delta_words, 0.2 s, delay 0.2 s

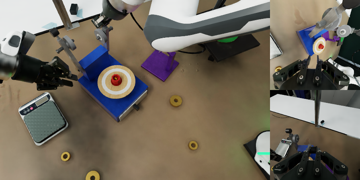R -102 460 471, -40 83 39, 69 -1 72, 23. L -214 552 298, 67 73 12, 66 -67 34, 30. Camera 788, 0 90 43, 100 0 0

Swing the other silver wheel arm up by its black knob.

R left 38 down 1 away 36 tipaway 2 tipleft 2 close 23 L right 10 down 37 away 1 tipaway 3 cw 2 tipright 10 close 1
